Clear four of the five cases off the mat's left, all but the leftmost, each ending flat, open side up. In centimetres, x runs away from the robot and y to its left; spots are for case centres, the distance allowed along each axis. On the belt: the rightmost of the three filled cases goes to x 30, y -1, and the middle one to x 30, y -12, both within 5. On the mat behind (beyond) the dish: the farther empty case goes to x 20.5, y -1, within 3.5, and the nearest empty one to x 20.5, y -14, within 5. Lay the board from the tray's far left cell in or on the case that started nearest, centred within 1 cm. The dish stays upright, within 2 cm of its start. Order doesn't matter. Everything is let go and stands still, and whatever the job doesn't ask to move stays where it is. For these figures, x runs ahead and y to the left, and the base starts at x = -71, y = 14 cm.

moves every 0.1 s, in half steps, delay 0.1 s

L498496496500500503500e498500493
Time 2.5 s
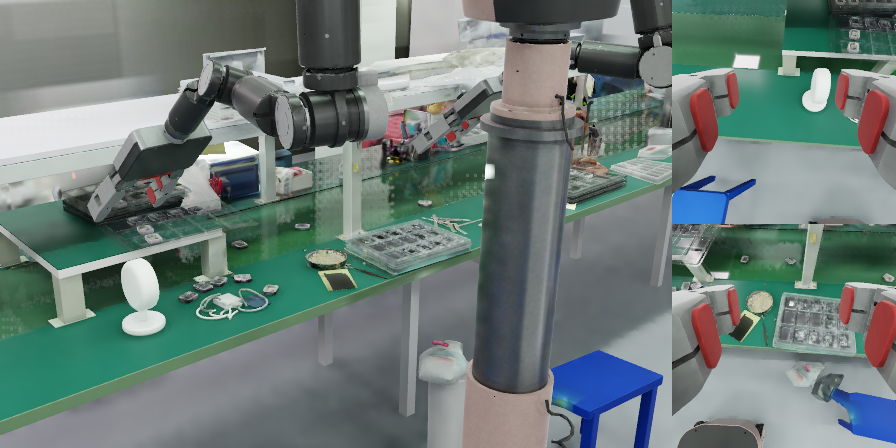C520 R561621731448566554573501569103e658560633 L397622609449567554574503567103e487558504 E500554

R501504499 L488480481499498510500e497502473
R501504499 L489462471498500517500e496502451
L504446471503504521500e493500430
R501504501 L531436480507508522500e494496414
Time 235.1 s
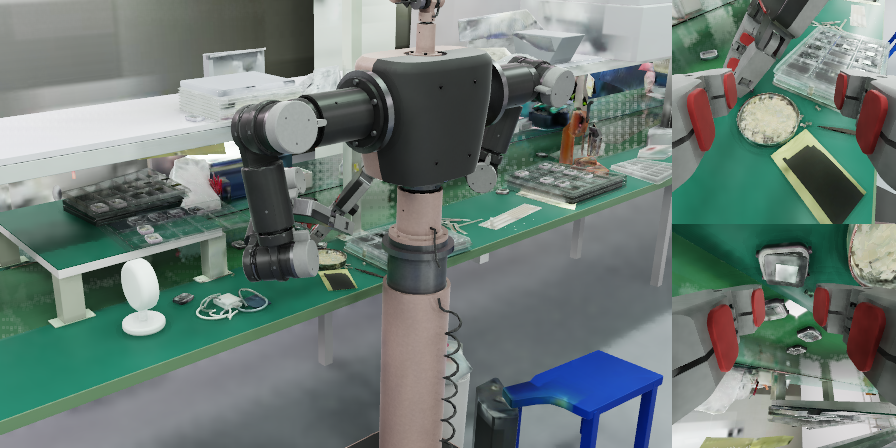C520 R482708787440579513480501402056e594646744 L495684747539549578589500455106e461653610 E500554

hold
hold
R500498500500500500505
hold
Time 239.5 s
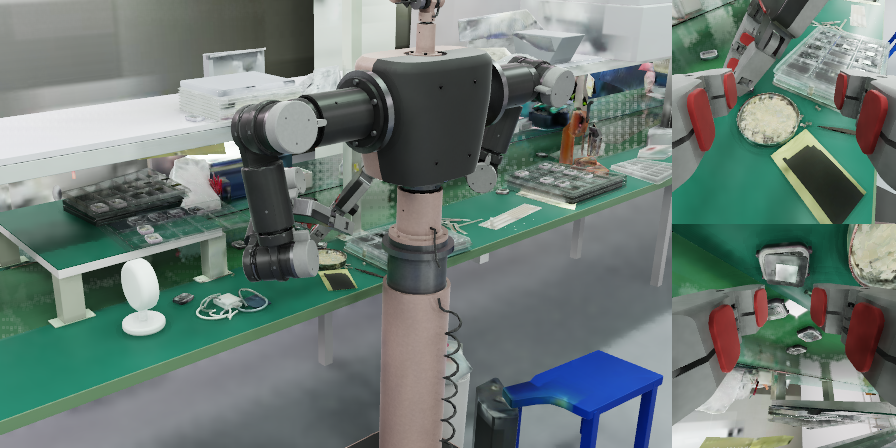C520 R482708787440579513480501402054e594646744 L495684747539549578589500455106e461653610 E500554

hold
hold
hold
R500500500500500500505
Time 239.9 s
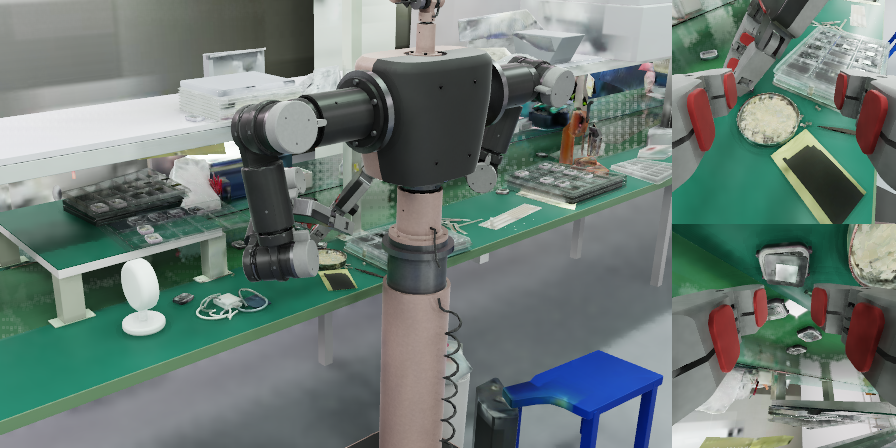C520 R482708787440579513480501402056e594646744 L495684747539549578589500455106e461653610 E500554

hold
hold
R500500500500500500505
hold
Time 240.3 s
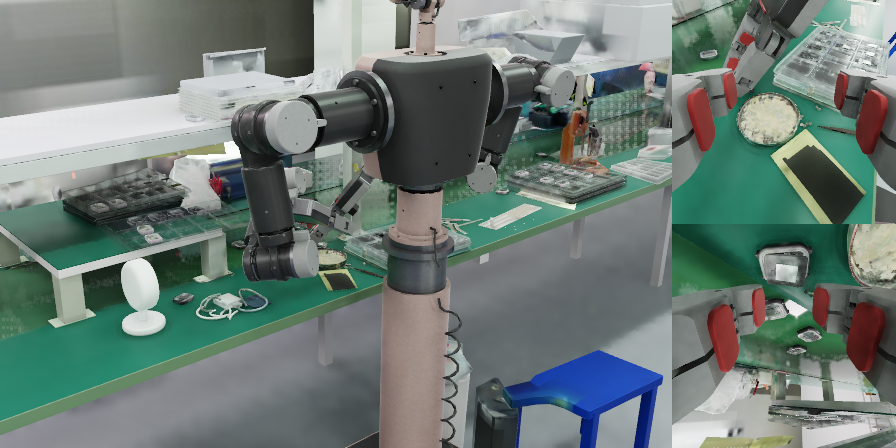C520 R482708787440579513480501402056e594646744 L495684747539549578589500455106e461653610 E500554

hold
hold
R500500500500500500505
hold
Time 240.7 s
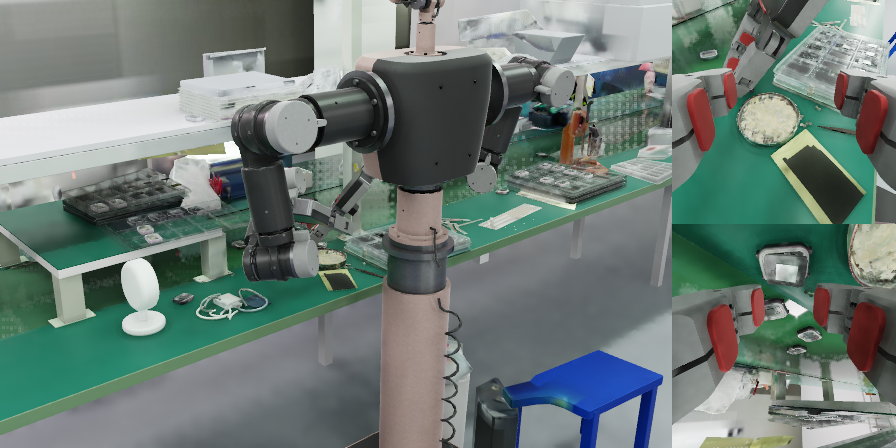C520 R482708787440579513480501402054e594646744 L495684747539549578589500455106e461653610 E500554

hold
R502500501500500500505
hold
hold
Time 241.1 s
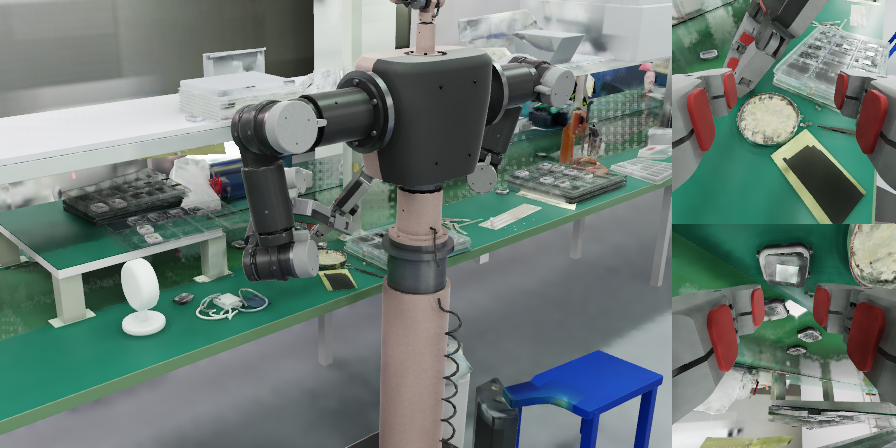C520 R482708787440579513480501402052e594646744 L495684747539549578589500455106e461653610 E500554

hold
hold
hold
hold
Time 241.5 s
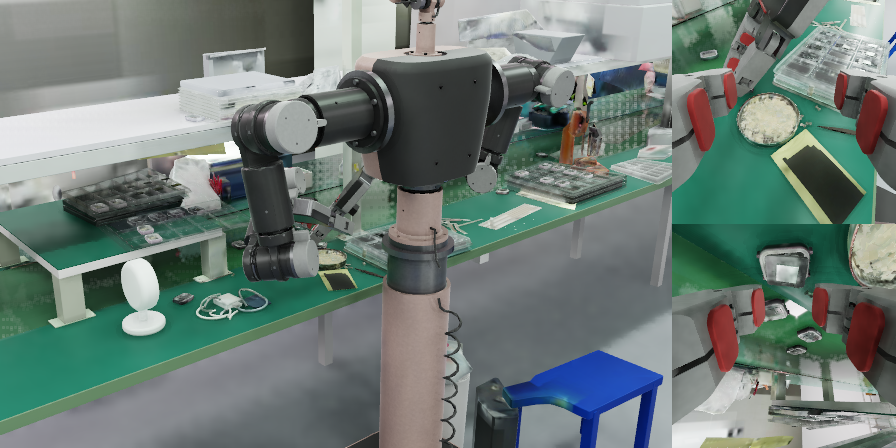C520 R482708787440579513480501402050e594646744 L495684747539549578589500455106e461653610 E500554

R500500500500500500505
hold
hold
hold
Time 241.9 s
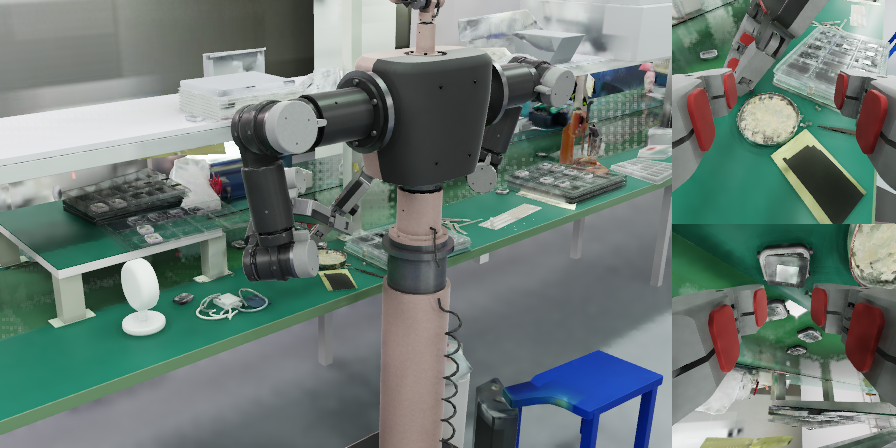C520 R482708787440579513480501402052e594646744 L495684747539549578589500455106e461653610 E500554

R498500499500500500505
hold
hold
R500500500500500500506
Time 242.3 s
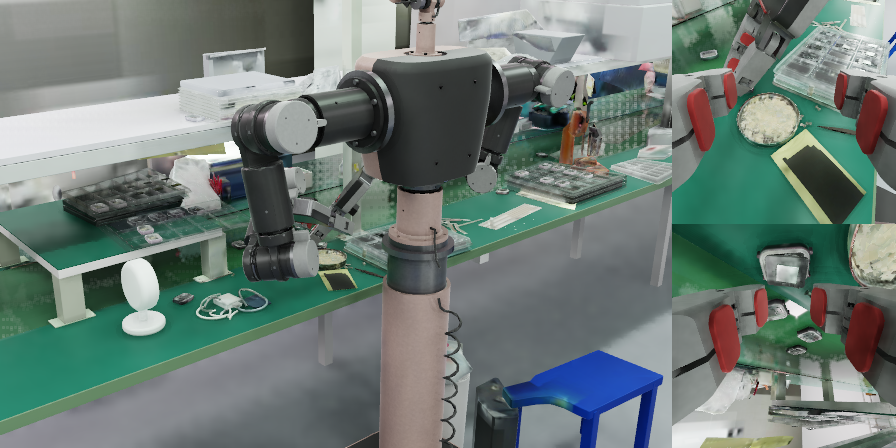C520 R482708787440579513480501402055e594646744 L495684747539549578589500455106e461653610 E500554

hold
hold
hold
hold
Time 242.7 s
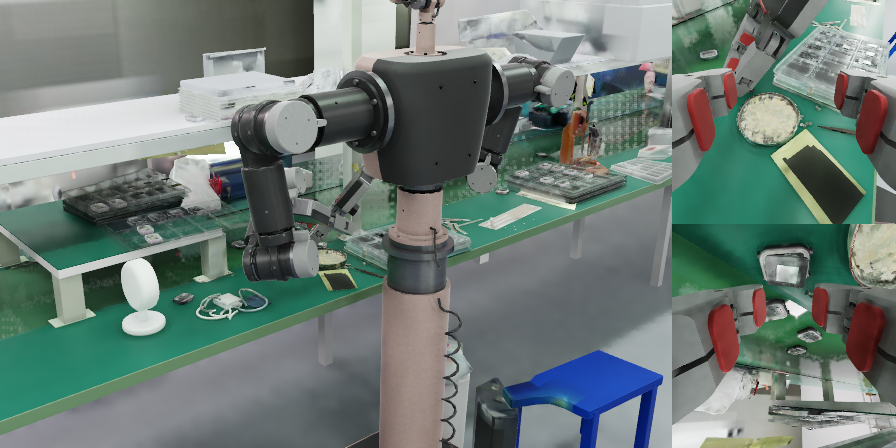C520 R482708787440579513480501402057e594646744 L495684747539549578589500455106e461653610 E500554

hold
hold
R500498500500500500506
hold
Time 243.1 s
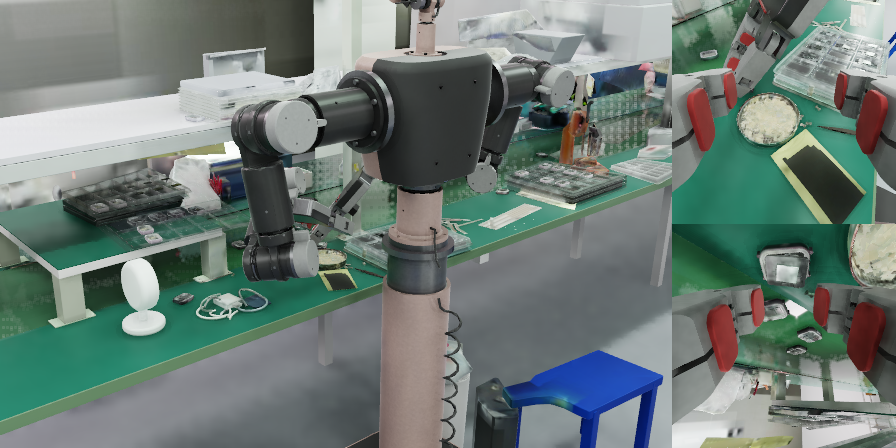C520 R482708787440579513480501402055e594646744 L495684747539549578589500455106e461653610 E500554

hold
hold
hold
hold
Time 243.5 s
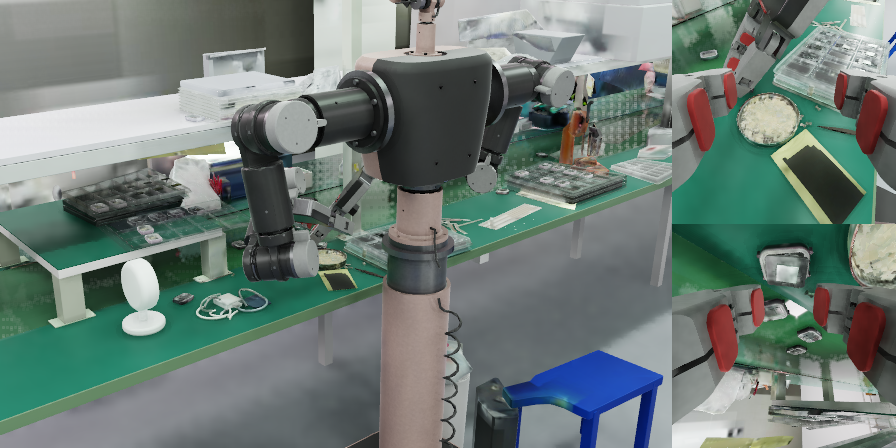C520 R482708787440579513480501402053e594646744 L495684747539549578589500455106e461653610 E500554

hold
R500500500500500500505
R503482500500500500506
R504466498500500500506
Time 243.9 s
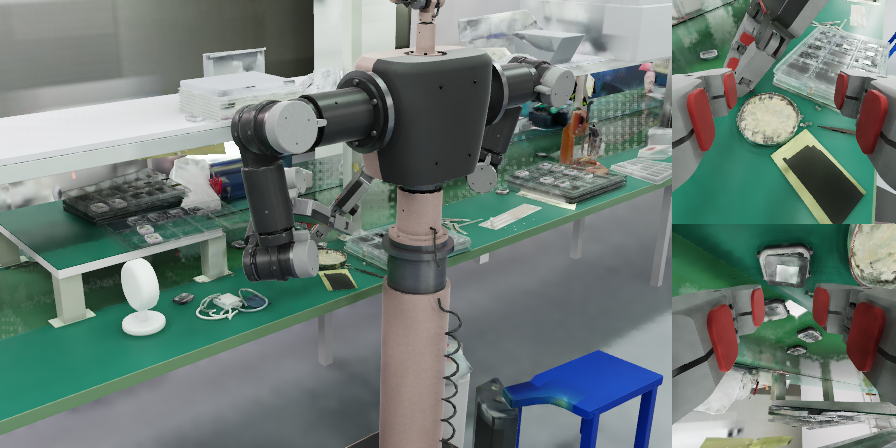C520 R484707787440579513480501402060e594646744 L495684747539549578589500455106e461653610 E500554

R516454493
R527446489
R531446487
R531442487
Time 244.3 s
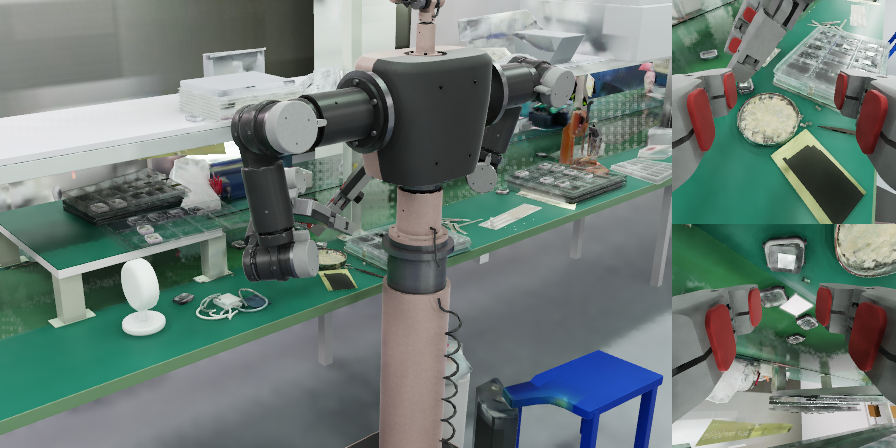C520 R488695785440579513480501402058e593645744 L495684747539549578589500455106e461653610 E500554

R527454489
R520464491500500500505
R509480495
R501494498e506502508
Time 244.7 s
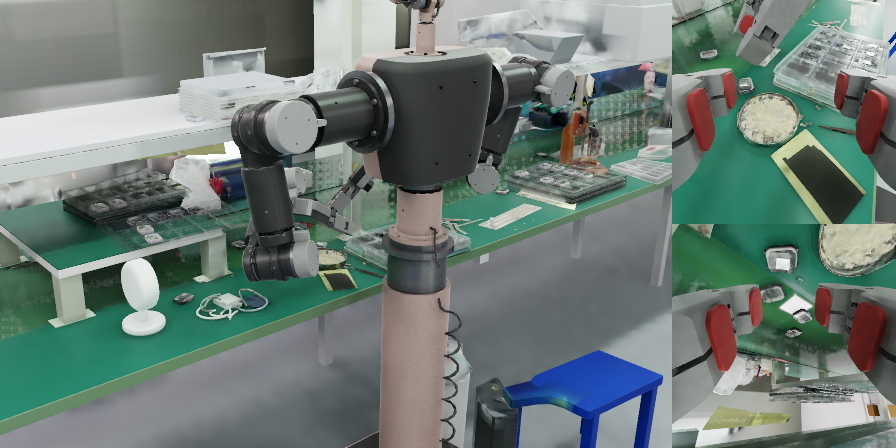C520 R493689783440579513480501402057e593645744 L495684747539549578589500455106e461653610 E500554

R500500500500500500505e509502508
hold
hold
hold
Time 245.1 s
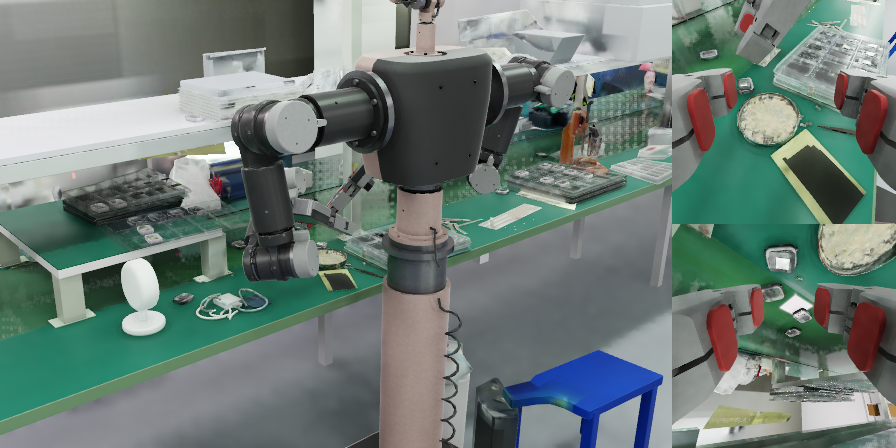C520 R493689783440579513480501402060e594645745 L495684747539549578589500455106e461653610 E500554

hold
hold
hold
hold
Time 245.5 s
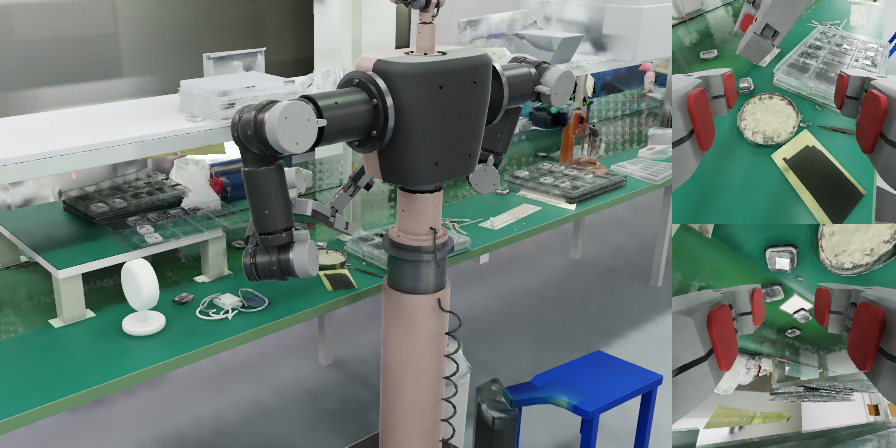C520 R493689783440579513480501402063e594645745 L495684747539549578589500455106e461653610 E500554

hold
hold
hold
hold
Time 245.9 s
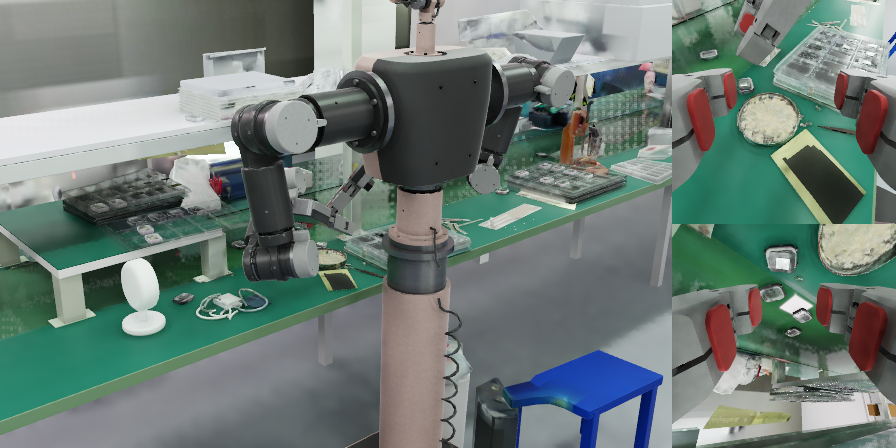C520 R493689783440579513480501402062e594645745 L495684747539549578589500455106e461653610 E500554

hold
hold
hold
hold
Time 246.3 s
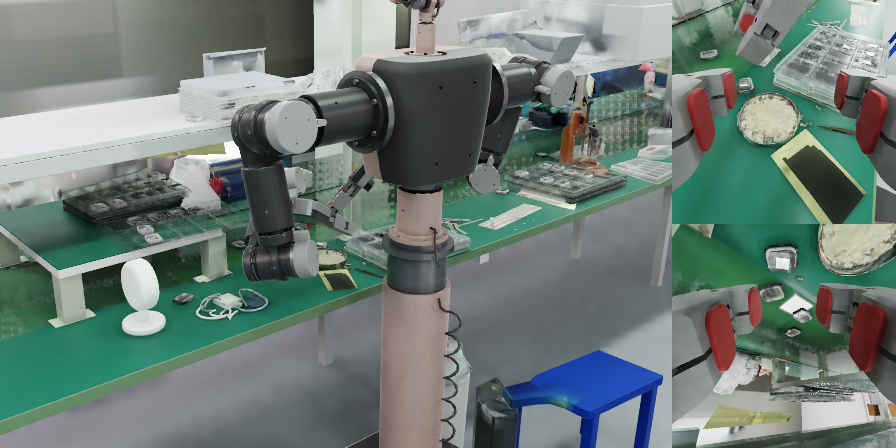C520 R493689783440579513480501402058e594645745 L495684747539549578589500455106e461653610 E500554

hold
hold
hold
hold
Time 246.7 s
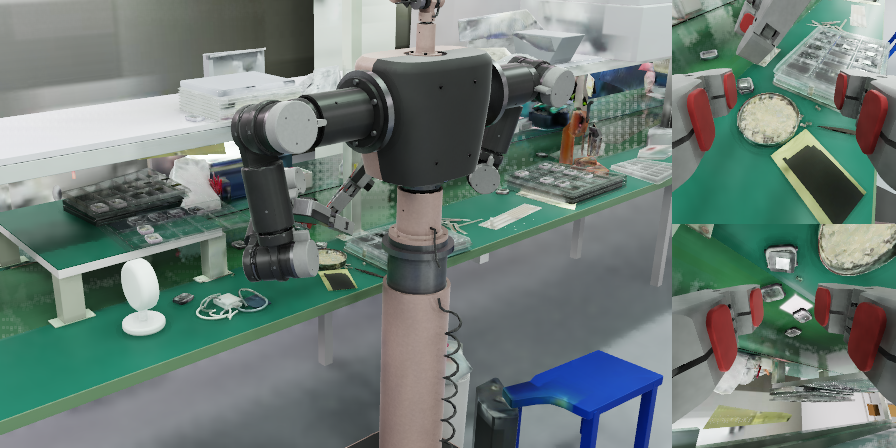C520 R493689783440579513480501402057e594645745 L495684747539549578589500455106e461653610 E500554

R500500500500500500506
hold
hold
hold
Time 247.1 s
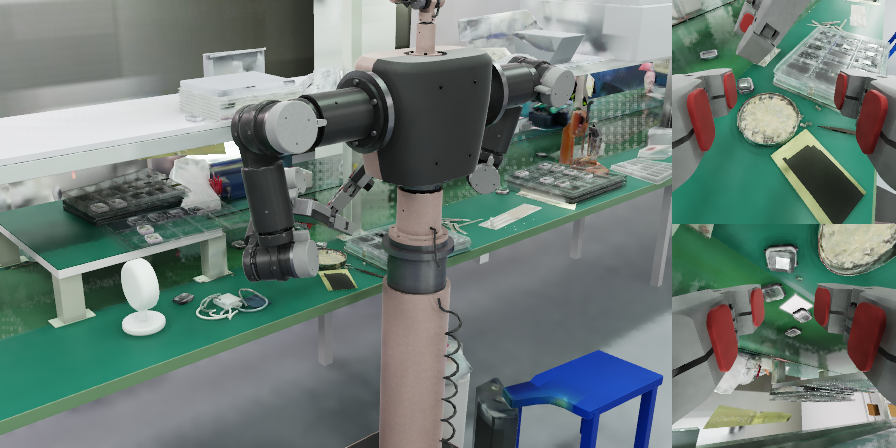C520 R493689783440579513480501402062e594645745 L495684747539549578589500455106e461653610 E500554

hold
hold
hold
hold
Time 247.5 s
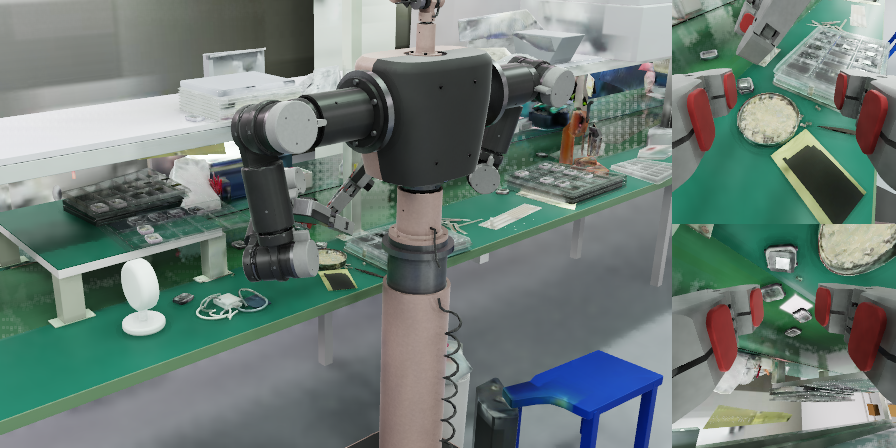C520 R493689783440579513480501402063e594645745 L495684747539549578589500455106e461653610 E500554

hold
hold
R500500500500500500505
hold
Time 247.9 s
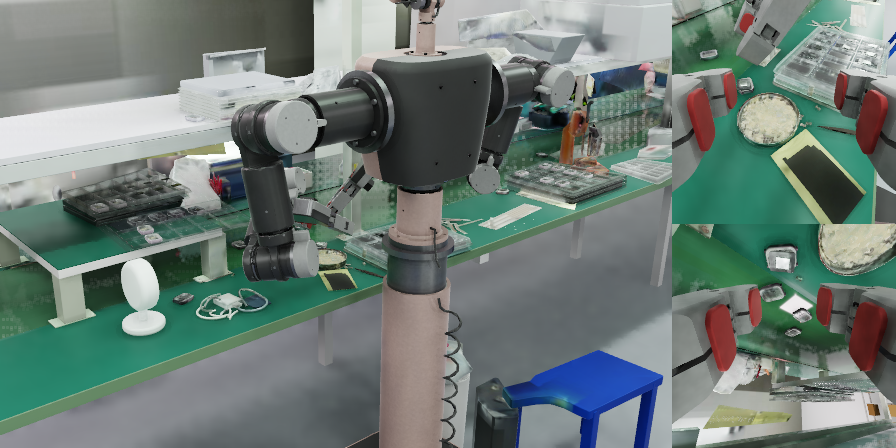C520 R493688783440579513480501402060e594645745 L495684747539549578589500455106e461653610 E500554

hold
R500500500500500500506
hold
hold
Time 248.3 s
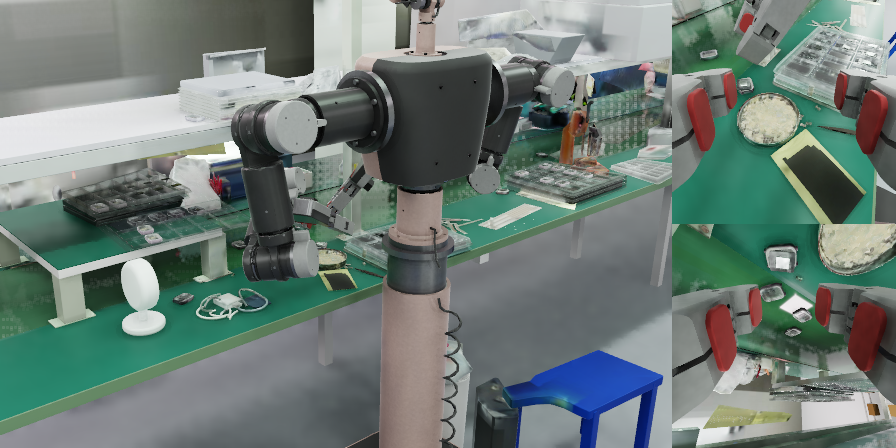C520 R493688783440579513480501402057e594645745 L495684747539549578589500455106e461653610 E500554

R500500500500500500505
hold
hold
hold
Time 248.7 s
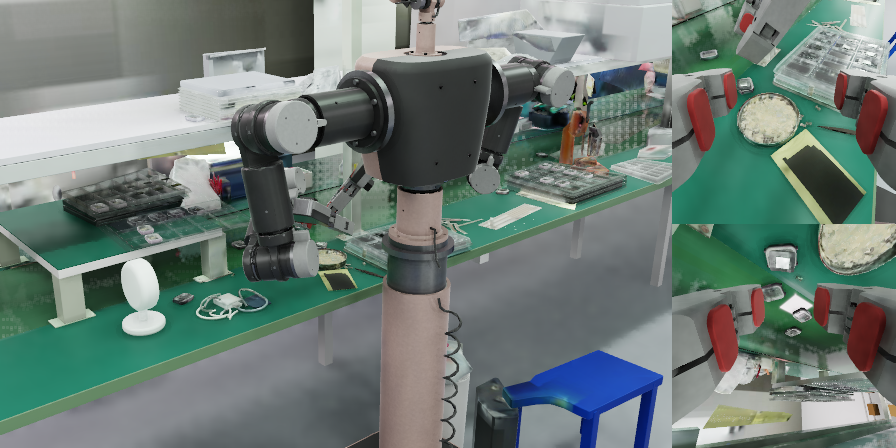C520 R493688783440579513480501402061e594645745 L495684747539549578589500455106e461653610 E500554

hold
hold
hold
hold
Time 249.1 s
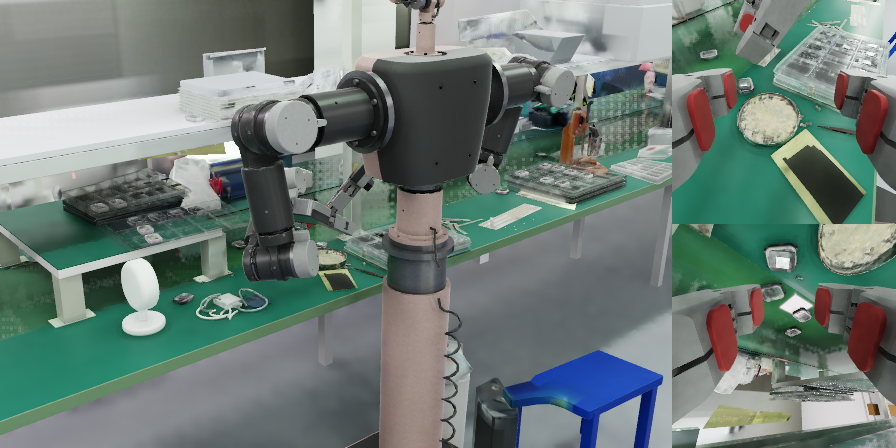C520 R493688783440579513480501402063e594645745 L495684747539549578589500455106e461653610 E500554

hold
hold
R502500501500500500505
hold
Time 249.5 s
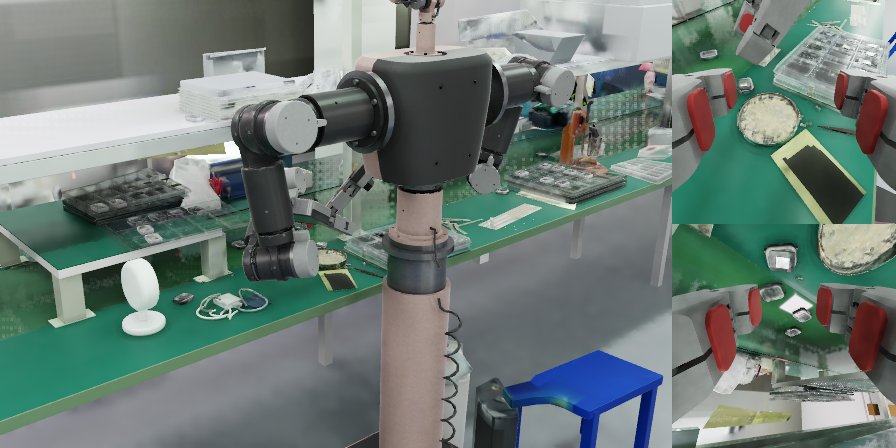C520 R493689783440579513480501402061e594645745 L495684747539549578589500455106e461653610 E500554

hold
hold
hold
hold
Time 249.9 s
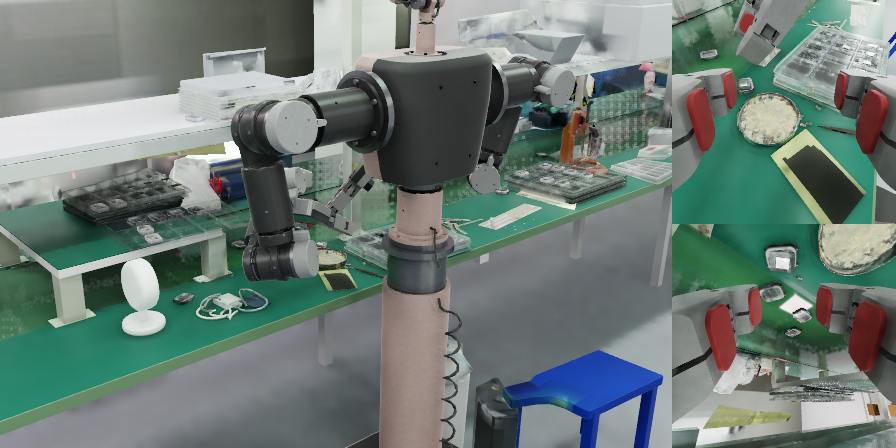C520 R493689783440579513480501402058e594646745 L495684747539549578589500455106e461653610 E500554

hold
hold
hold
hold
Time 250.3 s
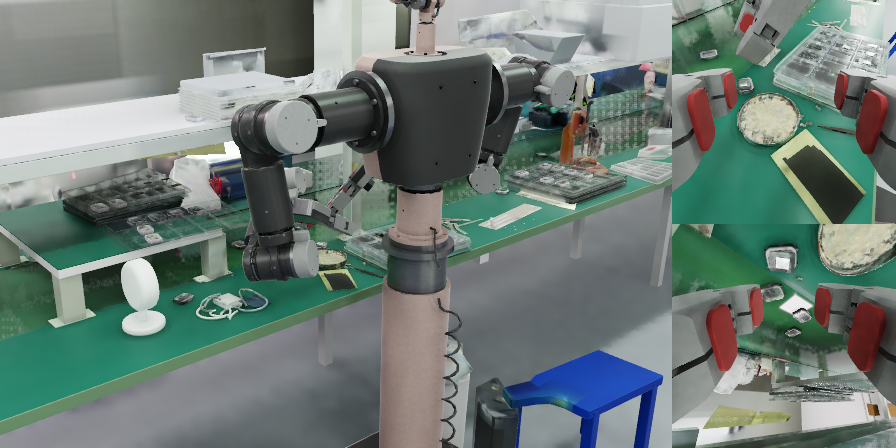C520 R493689783440579513480501402058e594646745 L495684747539549578589500455106e461653610 E500554

R500500500500500500505
hold
hold
R498498499500500500506
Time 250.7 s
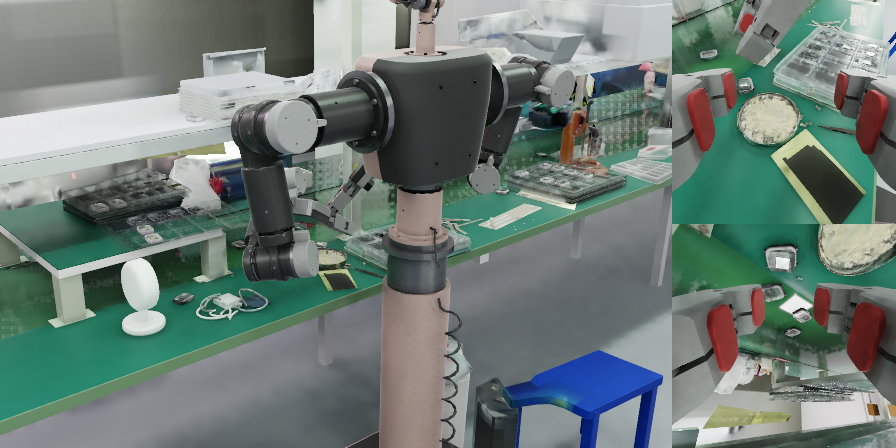C520 R493689783440579513480501402062e594646745 L495684747539549578589500455106e461653610 E500554

hold
hold
hold
hold
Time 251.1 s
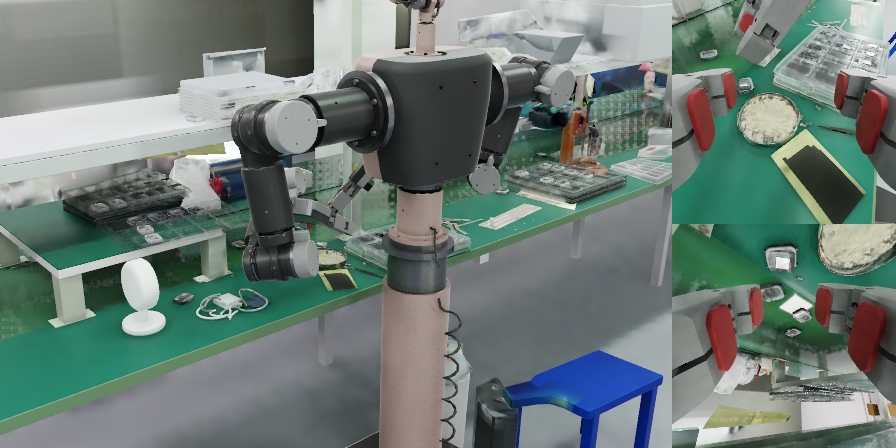C520 R493689783440579513480501402062e594646745 L495684747539549578589500455106e461653610 E500554

hold
hold
R500500500500500500505
hold
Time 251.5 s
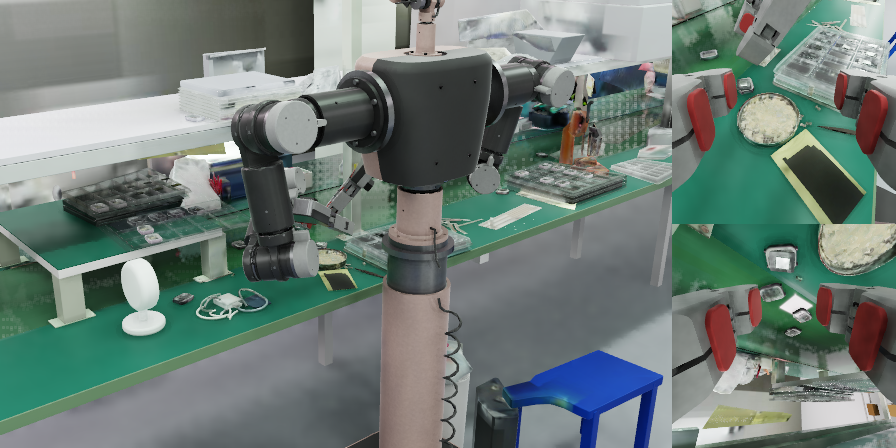C520 R493689783440579513480501402061e594646745 L495684747539549578589500455106e461653610 E500554

hold
hold
hold
hold
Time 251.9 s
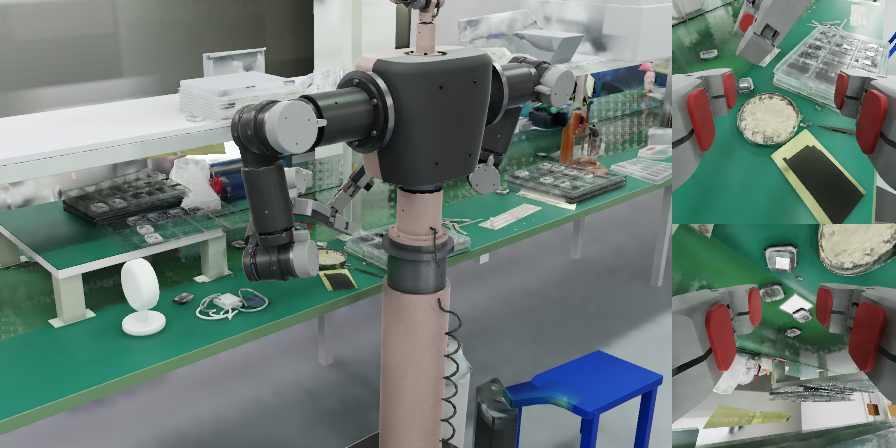C520 R493689783440579513480501402058e594646745 L495684747539549578589500455106e461653610 E500554

hold
hold
hold
hold
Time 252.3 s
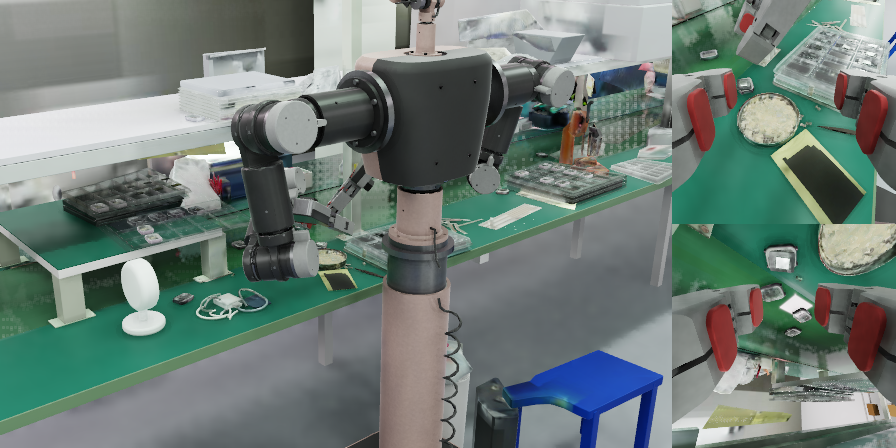C520 R493689783440579513480501402057e594646745 L495684747539549578589500455106e461653610 E500554

hold
hold
hold
hold
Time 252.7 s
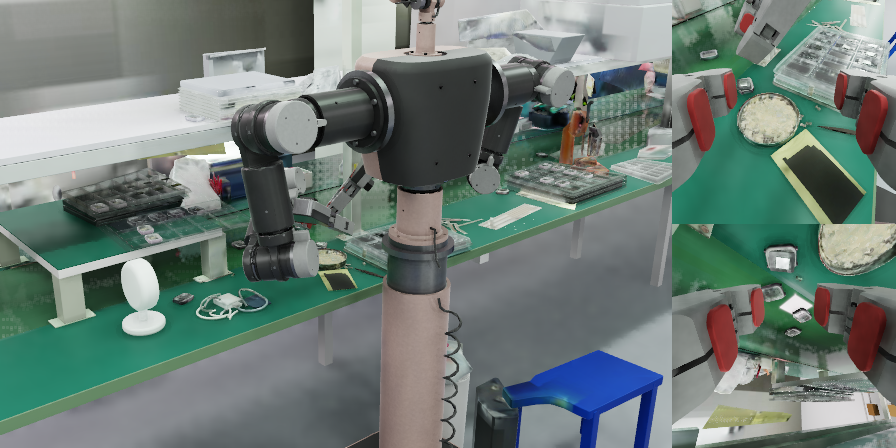C520 R493689783440579513480501402061e594646745 L495684747539549578589500455106e461653610 E500554

hold
hold
hold
hold
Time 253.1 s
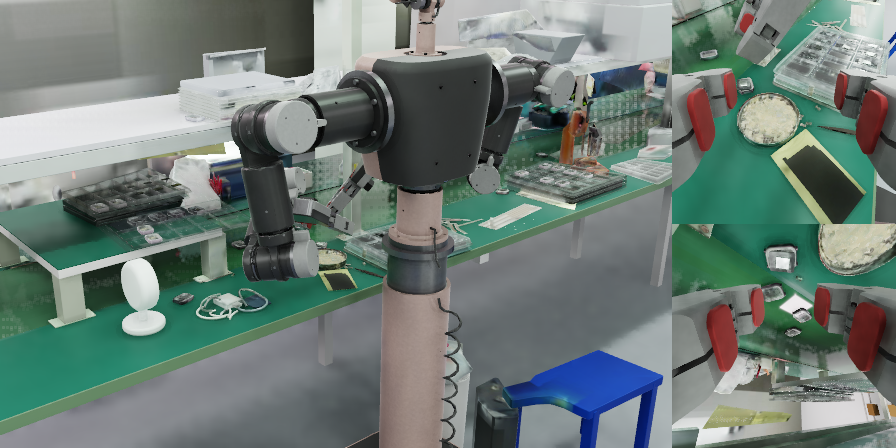C520 R493689783440579513480501402063e594646745 L495684747539549578589500455106e461653610 E500554

hold
hold
hold
hold
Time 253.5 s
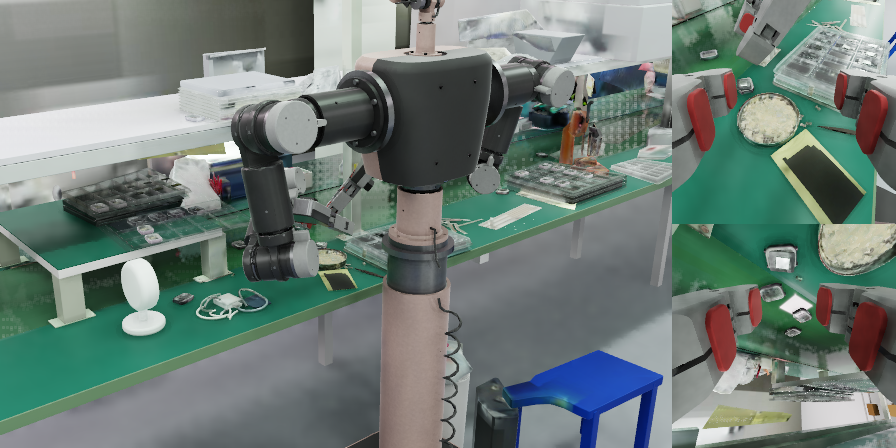C520 R493689783440579513480501402062e594646745 L495684747539549578589500455106e461653610 E500554

hold
hold
hold
hold
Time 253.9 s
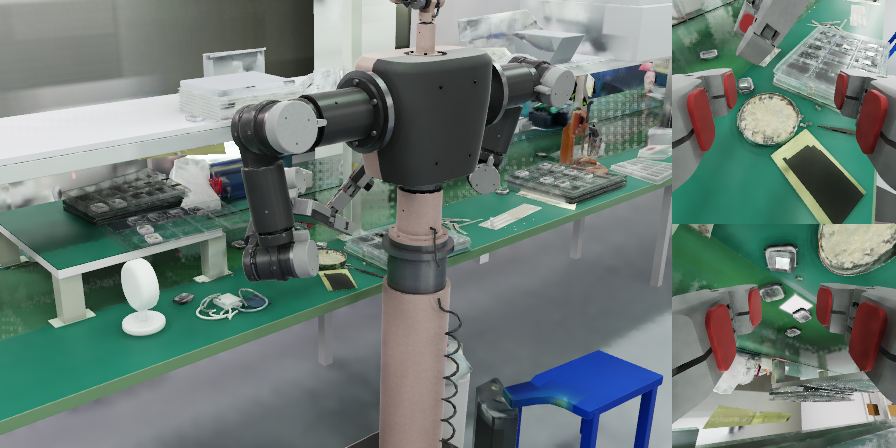C520 R493689783440579513480501402059e594646745 L495684747539549578589500455106e461653610 E500554

hold
hold
hold
hold
